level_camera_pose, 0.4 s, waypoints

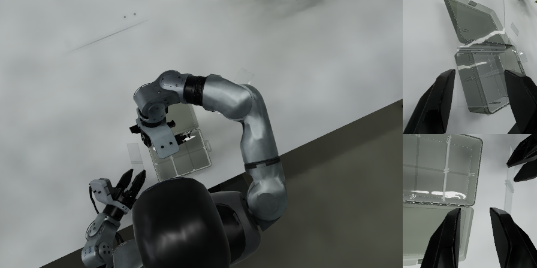R -115 711 60, -9 91 -41, -87 -27 -41, 26. L -170 770 -21, 39 41 83, 77 -63 -5, 46. Camera 864, 1 99 11, 100 -1 0
R471678265491591459413473459026 L458692245539541583577437495046

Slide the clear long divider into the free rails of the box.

R469674265484589458417465456026 L463688248543523587560420492035
